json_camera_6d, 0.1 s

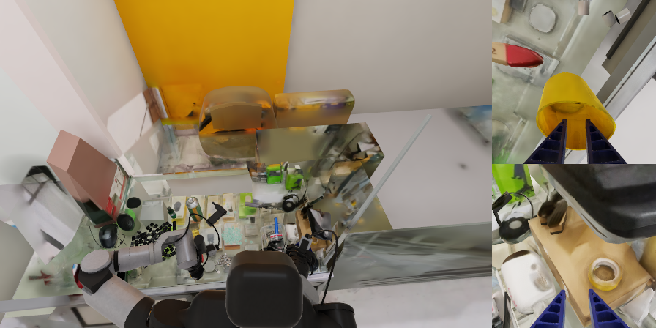R 260 344 1062, 38 -34 86, 91 32 -27, 22. L -219 470 1057, 2 62 78, 56 64 -52, 19. Camera 1177, -2 -62 -78
{"right": {"position": [0.260, 0.344, 1.062], "rotation": [0.183, -0.882, -0.434, 0.906, 0.323, -0.275], "gripper": 0.022}, "left": {"position": [-0.219, 0.470, 1.057], "rotation": [0.826, -0.449, 0.340, 0.563, 0.639, -0.524], "gripper": 0.019}}

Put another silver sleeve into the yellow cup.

{"right": {"position": [0.260, 0.344, 1.063], "rotation": [0.183, -0.882, -0.434, 0.906, 0.323, -0.275], "gripper": 0.022}, "left": {"position": [-0.195, 0.455, 1.043], "rotation": [0.929, -0.312, 0.200, 0.368, 0.719, -0.590], "gripper": 0.020}}
